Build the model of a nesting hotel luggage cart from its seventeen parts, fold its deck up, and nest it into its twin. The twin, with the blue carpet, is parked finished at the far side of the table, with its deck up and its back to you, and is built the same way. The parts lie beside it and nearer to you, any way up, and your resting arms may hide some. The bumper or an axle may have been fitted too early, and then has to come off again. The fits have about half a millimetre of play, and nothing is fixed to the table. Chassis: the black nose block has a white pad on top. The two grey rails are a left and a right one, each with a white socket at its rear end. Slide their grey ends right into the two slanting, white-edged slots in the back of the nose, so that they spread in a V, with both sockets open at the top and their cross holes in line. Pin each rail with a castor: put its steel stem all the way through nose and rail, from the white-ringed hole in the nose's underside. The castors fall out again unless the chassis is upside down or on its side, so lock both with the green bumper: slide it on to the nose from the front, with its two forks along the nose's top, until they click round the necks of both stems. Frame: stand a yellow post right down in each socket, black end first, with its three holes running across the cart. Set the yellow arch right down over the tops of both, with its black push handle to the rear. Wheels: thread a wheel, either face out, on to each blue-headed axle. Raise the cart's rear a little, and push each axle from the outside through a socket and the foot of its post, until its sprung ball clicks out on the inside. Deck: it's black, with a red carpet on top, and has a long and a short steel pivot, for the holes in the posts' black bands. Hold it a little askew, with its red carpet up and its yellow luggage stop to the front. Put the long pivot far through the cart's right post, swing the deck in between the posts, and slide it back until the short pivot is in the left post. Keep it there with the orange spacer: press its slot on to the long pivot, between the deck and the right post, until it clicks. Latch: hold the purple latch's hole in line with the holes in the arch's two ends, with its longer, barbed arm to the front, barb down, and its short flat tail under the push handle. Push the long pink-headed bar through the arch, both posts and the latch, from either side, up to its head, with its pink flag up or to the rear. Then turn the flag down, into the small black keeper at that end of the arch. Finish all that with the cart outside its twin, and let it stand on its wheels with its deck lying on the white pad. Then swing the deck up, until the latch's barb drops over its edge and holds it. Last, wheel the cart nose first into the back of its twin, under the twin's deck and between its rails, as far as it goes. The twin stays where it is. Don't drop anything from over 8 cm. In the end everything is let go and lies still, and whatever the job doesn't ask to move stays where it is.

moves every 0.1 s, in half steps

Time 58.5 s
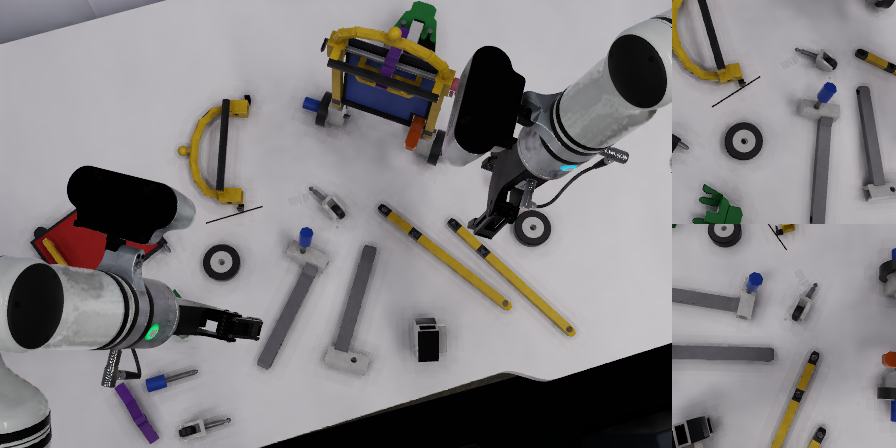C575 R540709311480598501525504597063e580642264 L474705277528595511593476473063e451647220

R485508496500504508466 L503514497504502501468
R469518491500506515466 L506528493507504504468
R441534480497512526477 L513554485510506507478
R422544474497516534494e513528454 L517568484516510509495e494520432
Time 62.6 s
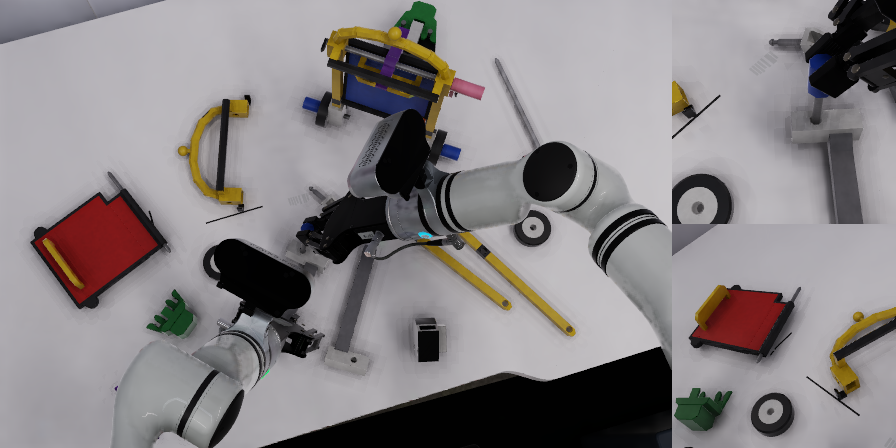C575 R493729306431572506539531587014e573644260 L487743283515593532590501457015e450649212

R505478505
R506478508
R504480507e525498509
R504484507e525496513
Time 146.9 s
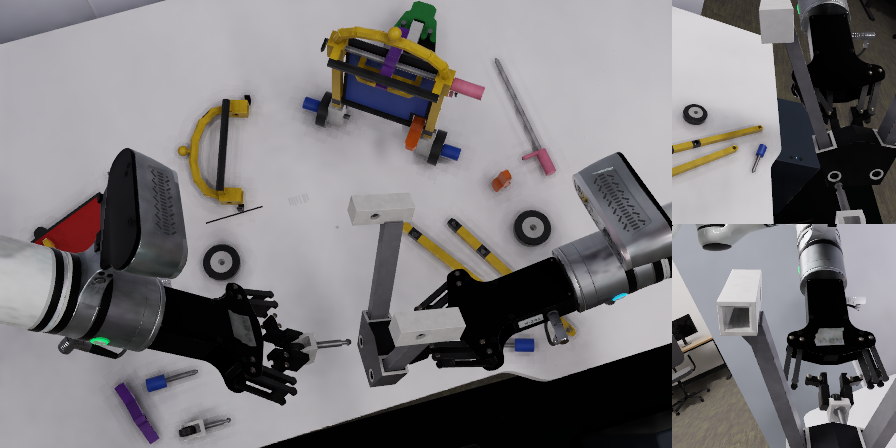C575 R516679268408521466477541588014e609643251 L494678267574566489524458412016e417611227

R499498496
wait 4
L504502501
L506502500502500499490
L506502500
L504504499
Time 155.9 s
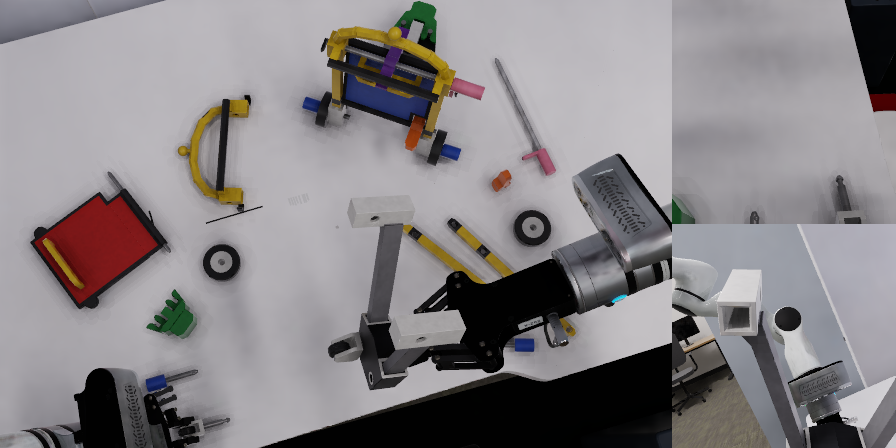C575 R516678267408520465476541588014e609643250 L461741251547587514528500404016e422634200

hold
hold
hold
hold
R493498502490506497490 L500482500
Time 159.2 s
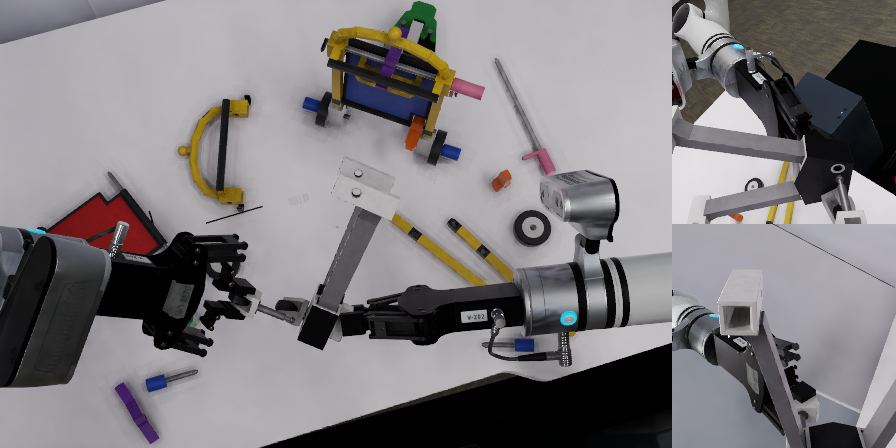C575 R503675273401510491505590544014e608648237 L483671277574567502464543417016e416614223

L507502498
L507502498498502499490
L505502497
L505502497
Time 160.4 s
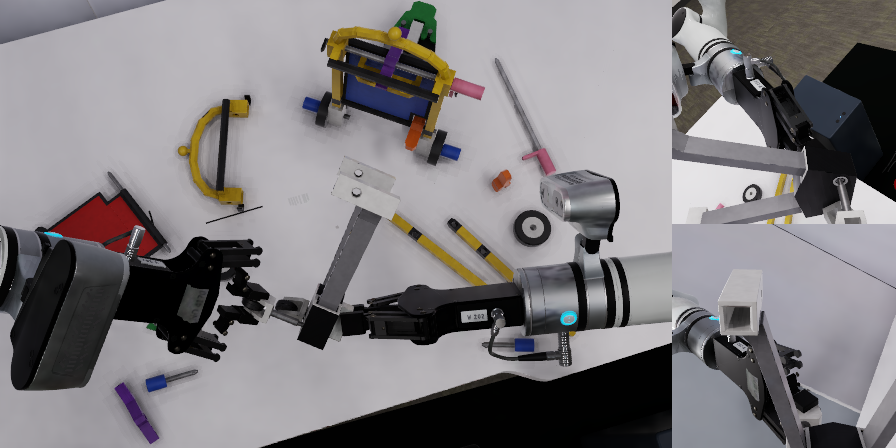C575 R503675273401510491505590544014e608648237 L486672276574567501463542417016e417615223

L505500497
hold
hold
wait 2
L509502496
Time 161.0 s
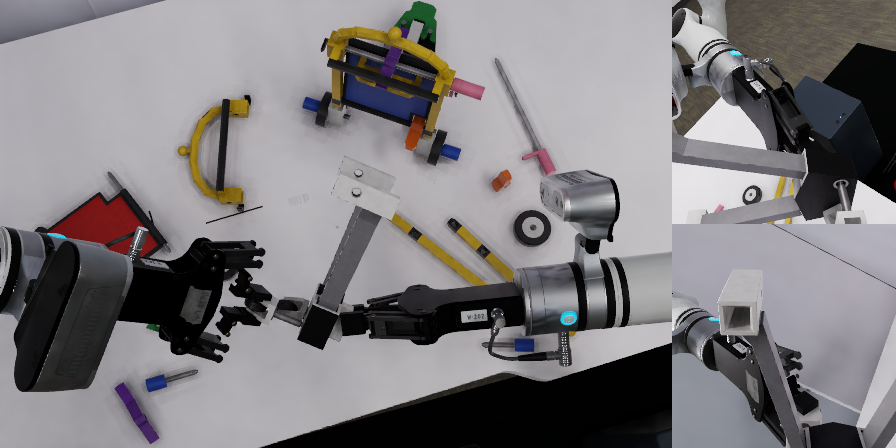C575 R503675273401510491505590544014e608648237 L487672275574567501463542417016e417615223

L519504493
L523504492
L521502493
L514502495
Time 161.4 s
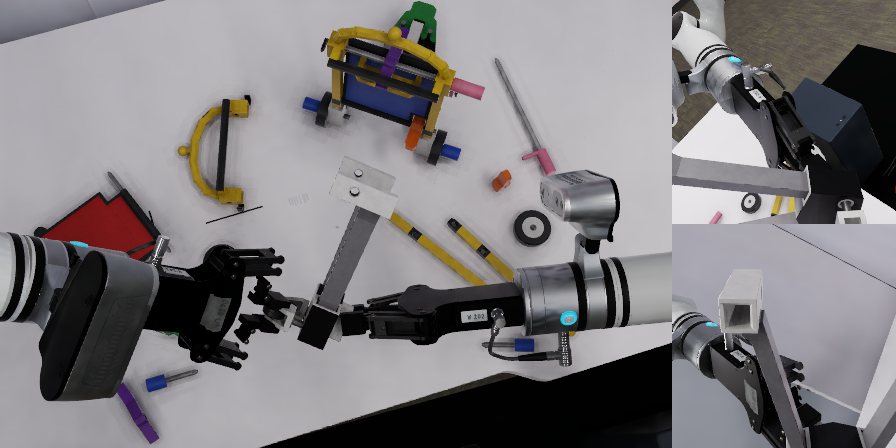C575 R503675273401510491505590544014e608648237 L491672274574567501463542417016e417616223

L509502496501502498490
L509502498
L507502498
L507500498
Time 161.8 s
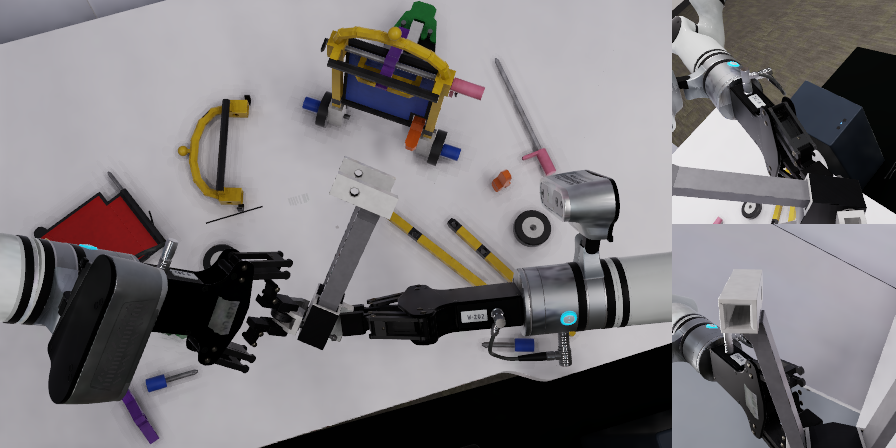C575 R503675273401510491505590544014e608648237 L492673273575566500462542418016e417617223

L507500498
L504500499
hold
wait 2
L502500499500500500514
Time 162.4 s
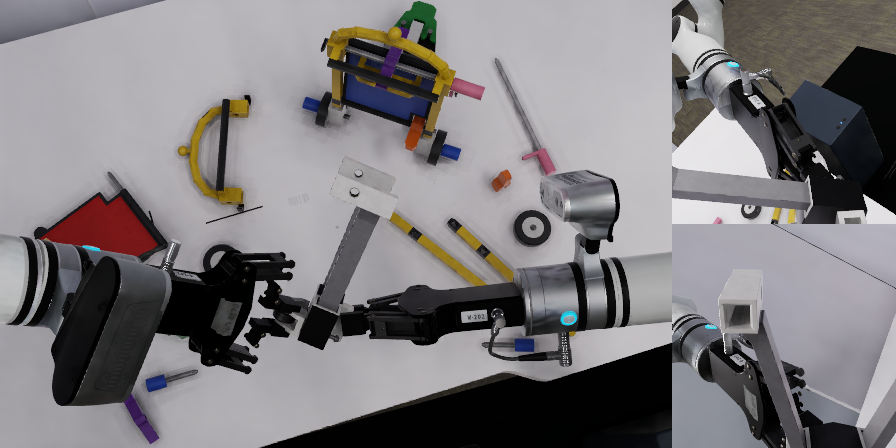C575 R503675273401510491505590544014e608648237 L492673273575567500462542418017e417617222

L502500499500500500508
L502500501500500500506
hold
hold
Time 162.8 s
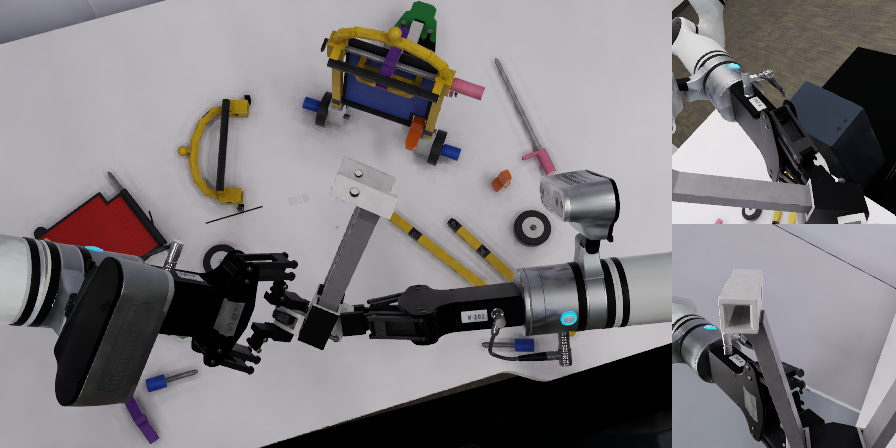C575 R503675273401510491505590544014e608648237 L493673273575566500463543418024e417617222

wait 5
L485488500
L471476500
L462474502493494502520
L460480501486486505520
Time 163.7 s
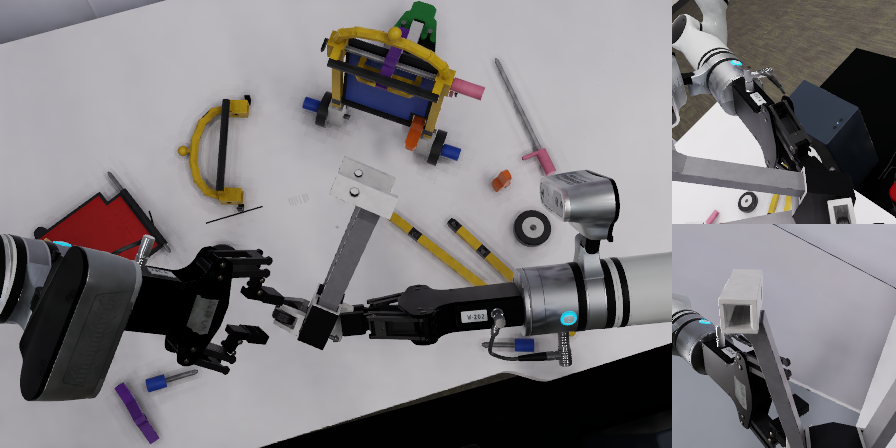C575 R503675273401510491505590544014e608648237 L487669273574567500465538415036e415614222

R513504504505502504490 L468508504472470513514
R529508508512504508490 L476534504460456518500
R534514512512506510490 L481554503456448523500
R533514509510506509490 L478560504453440526500
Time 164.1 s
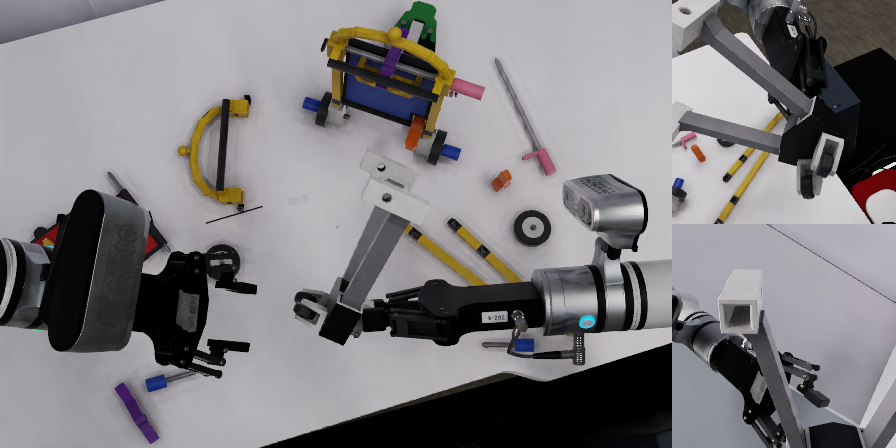C575 R508676274400505494501586552014e608648236 L482677274564577502495506400044e414610222

R517508505505504505490 L479560507454436525500
R506502502 L479560507458434526500e507504510
L480560505462430525500e508510508
L482562503464430523500
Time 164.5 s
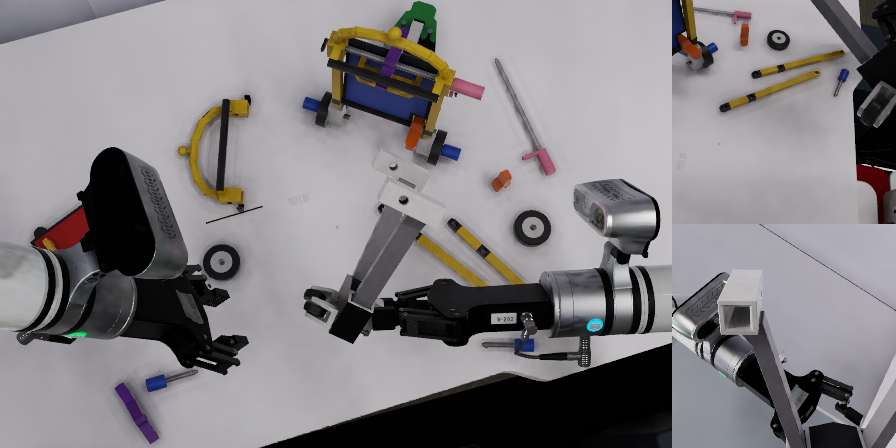C575 R509677274400504495500585553014e607648235 L477690275547588504548478415044e415610225

Re509494507 L482562503469428522500
Re510494507 L484560506471428523500
R503502503 L484560504475426522500
L484560506479424523500
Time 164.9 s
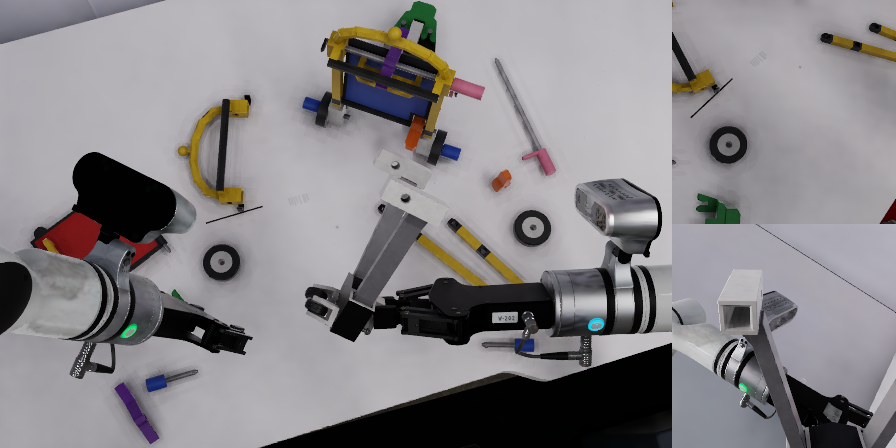C575 R510677275400504495501585553014e608648236 L472703275529596505589475462044e419612229

L484560504484424520500
L486560506486422521500e534546513
L484560504490422520500e539554511
L485562502493420519500
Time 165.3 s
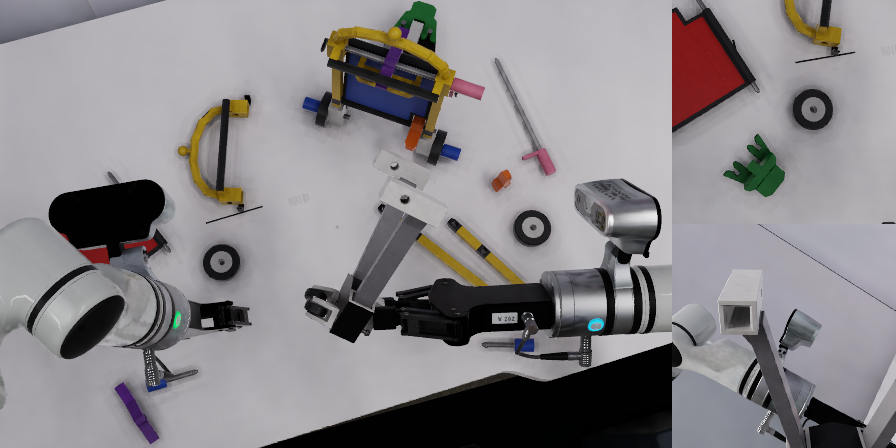C575 R509677275400504495500585553014e609648236 L468715277510599508597488523044e426620232

L481564501497420520500
L484562500500420521500
L488556499503430518500
L490548499505440514500
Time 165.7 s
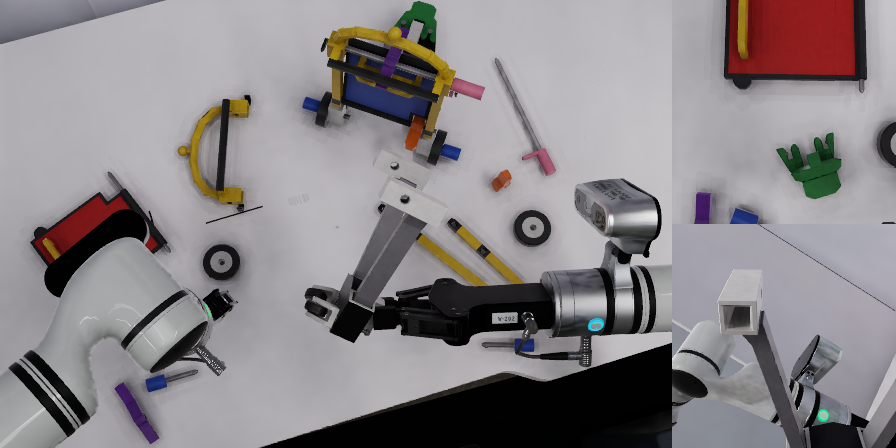C575 R510677275400504495500585553014e609648236 L464727277492599509570499572044e435629233

L492534500504456509500
L497524497504472507500e530530490
L499512498503486503500e515520490
L503506497
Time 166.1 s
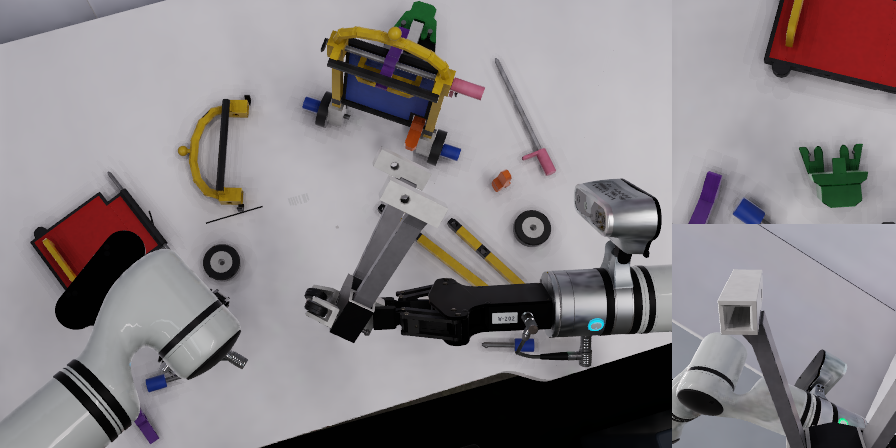C575 R510677275400504495500585553014e609647236 L463731277486599509556500583044e440634232

hold
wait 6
L490510506
L480522511
L480528511
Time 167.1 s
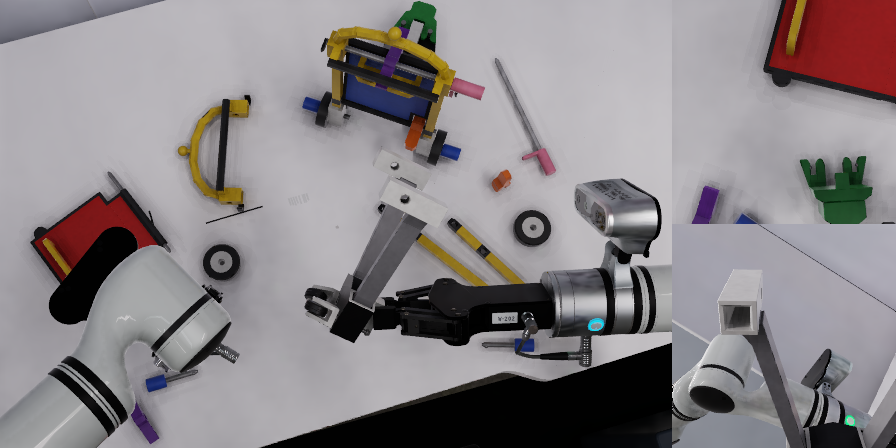C575 R510677275400504495500585553014e609647236 L460734279486598510556500583044e440634232

L487528509
L492528506
L495526505
L499524502498502499492
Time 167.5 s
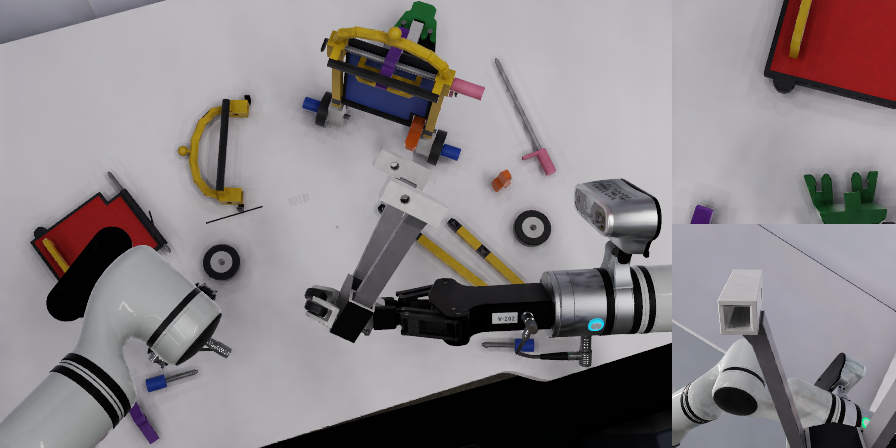C575 R510677275400504495500585553014e609647236 L458739280486599509555500583043e442635232

L499524502498502499492
L502514501500500500495
L502504501
L500500500500502500463
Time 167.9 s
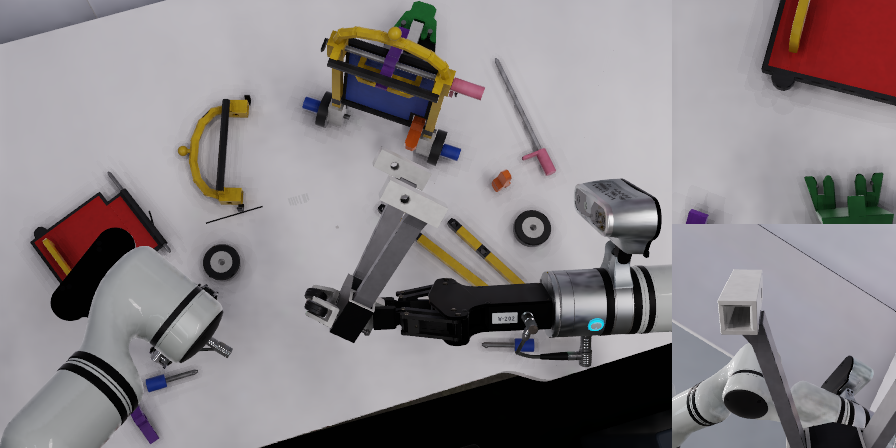C575 R510677275400504495500585553014e609647236 L459741280486599509556500583033e444636232

L500500500500502500463
L500500500500500500471
L500500500500500500471
L500500500500500500471
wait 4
L498482499
L498464499
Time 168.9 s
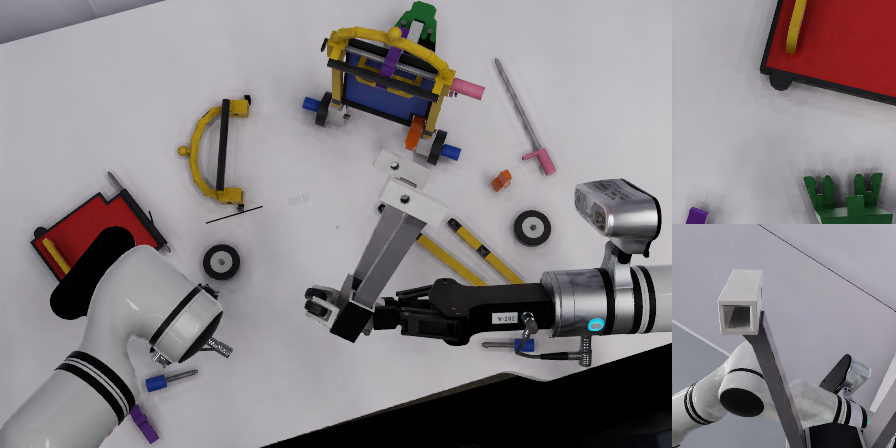C575 R510677275400504495500585553014e609647236 L459739280486599509556500583030e442635232

L504448495498502493490
L511440491495504488490
L524422482493512473490
L537406473491518458490
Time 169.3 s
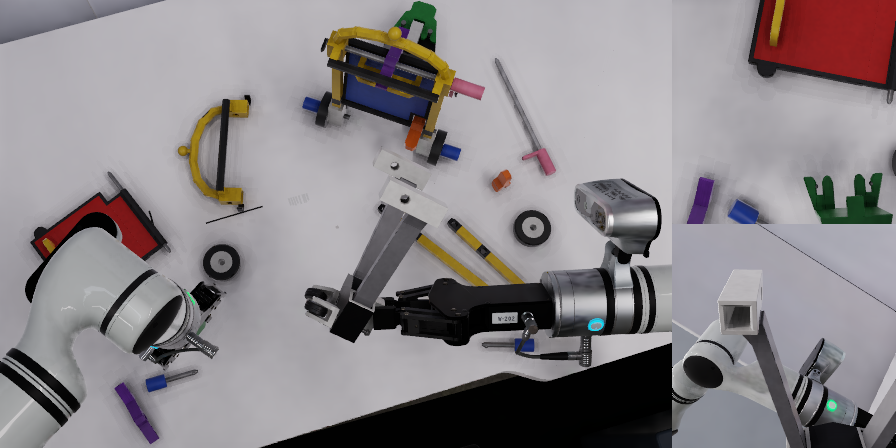C575 R510677275400504495500585553014e609647236 L464725277502600506562494578030e433630230

L541392466489520449490
L548386461489520443490
L552382461492520440490e457482461
L553380459494520440490e472492465
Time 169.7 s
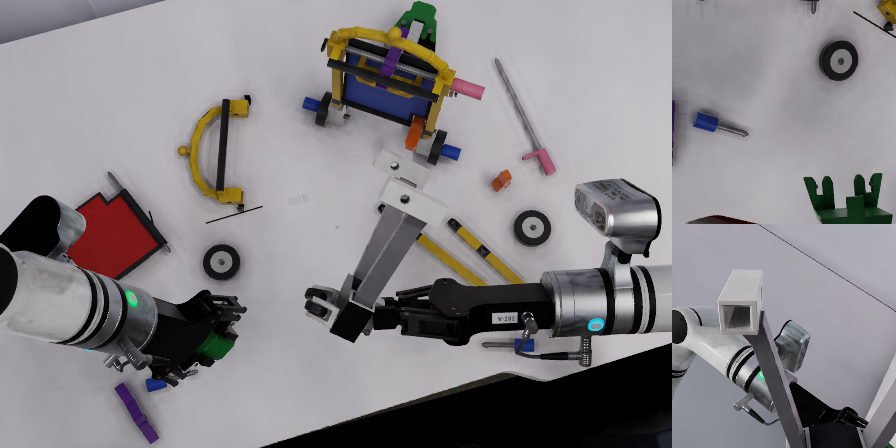C575 R510677275400504495500585553014e609647236 L474702270541591496568472568030e422624224

L554382457496518441490
L553380459498518439490
L553380459499516437490
L554378461501516438490
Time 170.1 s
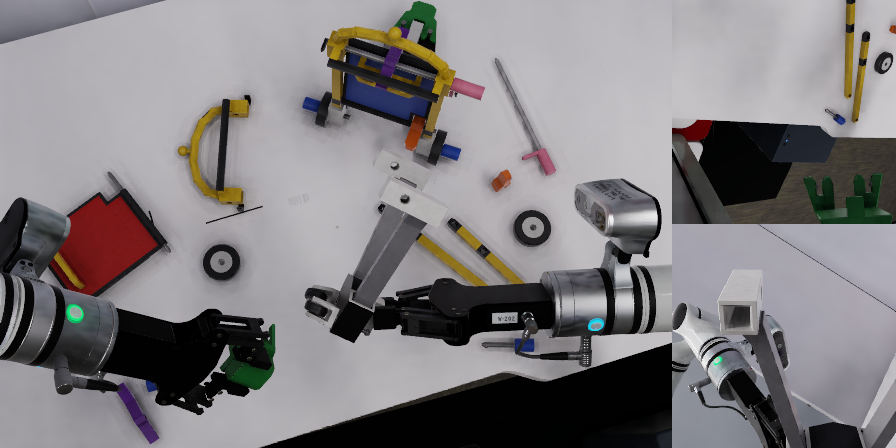C575 R510677275400504495500585553014e609647236 L486678261575565487559444559030e420624219

R501492498486498505490 L555378459503514437490
R499484496471498507490e503496511 L555378459506512435490
R498470491451496513490 L548392463505510443490
R501462490435494517490 L543404471506508450490
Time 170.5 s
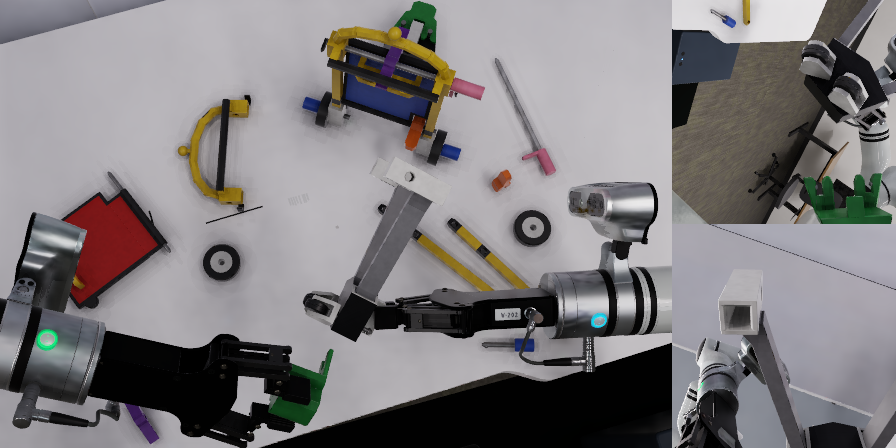C575 R510673274400495493494596527014e608647238 L496654254594530482535422552030e422629217

R499452487421488522490 L535436487504504462490
R497444482414482524490 L527462501504502472490
R496448484423482522490 L519490516502500486490
R497454487433482519490 L514506525
